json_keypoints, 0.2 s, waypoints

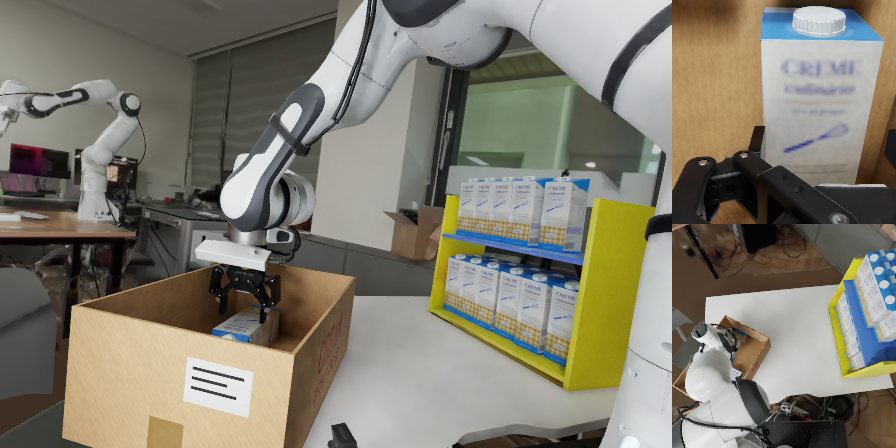R 580 334 83, 9 -3 -100, 45 89 2, 87. Camera -176 382 359, 96 -29 -7, -28 -95 12
{"arm": {"points": [568.5, 338.0, 202.3, 555.4, 286.5, 82.1, 604.1, 382.1, 83.7]}}

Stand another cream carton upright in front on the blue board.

{"arm": {"points": [564.9, 334.6, 203.6, 549.6, 281.9, 84.2, 598.6, 377.5, 84.0]}}
